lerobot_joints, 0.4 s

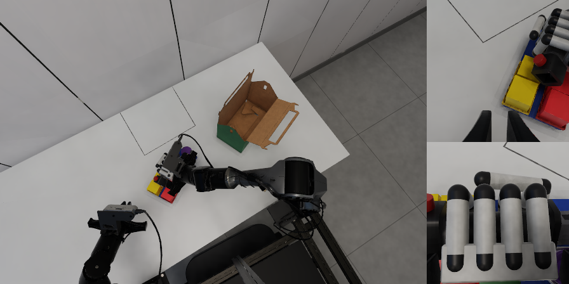R joints 55 109 -70 -29 27 43, 317 39 125, 49 29 -82, 54 -84 2, 81. L joints 4 58 -34 -47 38 67, 270 219 215, 62 -42 -66, -56 -83 0, 10. Camera 79 19 1038, 27 -16 -95, -51 -86 0
{"right_j1.pos": 54.7, "right_j2.pos": 108.6, "right_j3.pos": -70.1, "right_j4.pos": -28.7, "right_j5.pos": 27.3, "right_j6.pos": 42.8, "right_grip.pos": 81, "left_j1.pos": 4.2, "left_j2.pos": 57.6, "left_j3.pos": -34.0, "left_j4.pos": -46.8, "left_j5.pos": 37.9, "left_j6.pos": 67.0, "left_grip.pos": 10}

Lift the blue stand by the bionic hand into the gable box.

{"right_j1.pos": 54.3, "right_j2.pos": 108.9, "right_j3.pos": -70.5, "right_j4.pos": -28.7, "right_j5.pos": 25.8, "right_j6.pos": 42.7, "right_grip.pos": 27, "left_j1.pos": 4.2, "left_j2.pos": 57.6, "left_j3.pos": -34.0, "left_j4.pos": -46.8, "left_j5.pos": 37.9, "left_j6.pos": 66.9, "left_grip.pos": 10}
